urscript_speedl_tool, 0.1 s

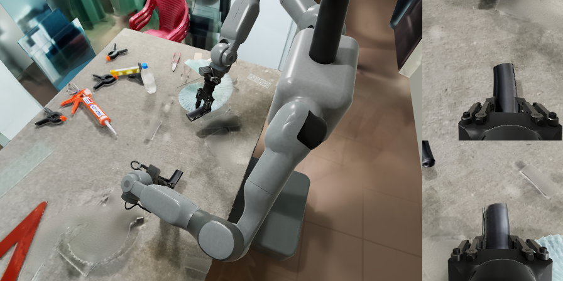R -57 947 778, -34 91 -24, -56 1 83, 39. L -171 1025 444, 25 86 44, 86 2 -51, 33. Camera 1097, 0 84 54, 100 0 0

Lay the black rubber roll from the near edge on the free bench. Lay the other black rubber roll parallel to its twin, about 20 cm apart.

speedl(in_tool([0.044, 0.020, 0.034, 0.00, 0.00, 0.00]), a=5) # right
rq_move(255) # right
speedl(in_tool([0.044, -0.005, 0.019, -0.09, 0.02, 0.13]), a=5) # left
rq_move(255) # left
